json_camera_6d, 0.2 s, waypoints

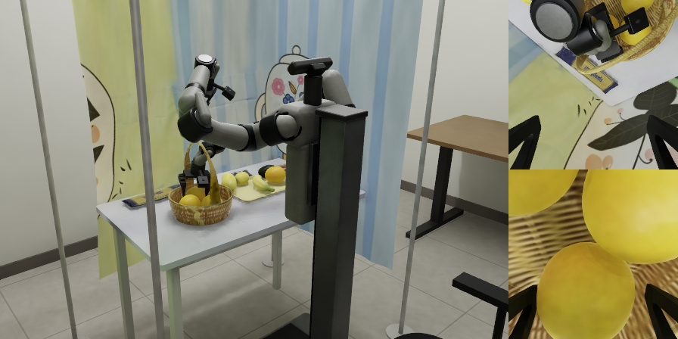R -238 97 1954, -15 92 35, -93 -1 -37, 89. L -193 -221 1785, -21 80 56, -15 54 -83, 89. Camera 826, 0 -94 -34
{"right": {"position": [-0.238, 0.097, 1.954], "rotation": [0.338, 0.380, -0.861, -0.929, -0.009, -0.370], "gripper": 0.089}, "left": {"position": [-0.193, -0.221, 1.785], "rotation": [0.967, 0.254, -0.009, -0.150, 0.542, -0.827], "gripper": 0.089}}

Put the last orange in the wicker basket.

{"right": {"position": [-0.214, 0.063, 1.955], "rotation": [0.322, 0.386, -0.865, -0.937, 0.000, -0.349], "gripper": 0.090}, "left": {"position": [-0.193, -0.221, 1.785], "rotation": [0.967, 0.254, -0.008, -0.150, 0.543, -0.826], "gripper": 0.089}}
